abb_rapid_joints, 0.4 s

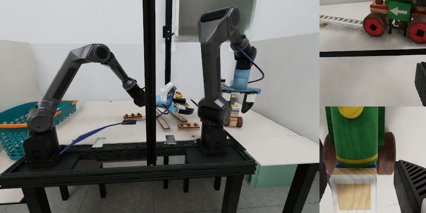R joints -54 77 -48 4 62 -38, 149 -458 85, 8 -2 -100, -30 -95 -1, 58. L joints -59 127 -69 35 -45 -13, 235 -257 81, 14 -96 -23, -99 -12 -12, 94. Camera -494 -54 318, 95 -8 -31, -9 -100 0
T_ROB_R: MoveAbsJ [-53.5,77.3,-47.7,4.5,61.6,-37.5], vmax, fine, tool0;
T_ROB_R: g_MoveTo 58.4;
T_ROB_L: MoveAbsJ [-59.3,127.2,-69.3,35.2,-44.7,-13.3], vmax, fine, tool0;
T_ROB_L: g_MoveTo 94.4;

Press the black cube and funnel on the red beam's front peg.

T_ROB_R: MoveAbsJ [-53.4,78.1,-48.7,4.4,62.6,-37.3], vmax, fine, tool0;
T_ROB_R: g_MoveTo 59.9;
T_ROB_L: g_MoveTo 95.5;
